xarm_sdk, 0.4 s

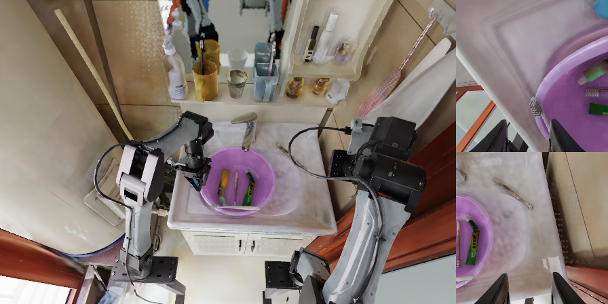R 213 -308 358, 61 -8 -78, -14 -99 0, 31. L 265 86 108, -45 -10 -88, 84 -38 -39, 32. Camera -121 -35 873, 57 3 -82, 4 -100 -1
right.set_servo_cartesian([212.7, -307.9, 358.0, -179.6, -38.3, -8.5])
right.set_gripper_position(272)
left.set_servo_cartesian([264.7, 85.6, 107.8, -156.3, 14.9, 71.9])
left.set_gripper_position(276)

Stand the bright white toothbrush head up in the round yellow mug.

right.set_servo_cartesian([204.3, -303.7, 349.5, -180.1, -37.7, -4.9])
right.set_gripper_position(280)
left.set_servo_cartesian([260.6, 38.3, 86.6, -145.4, 16.4, 89.0])
left.set_gripper_position(280)
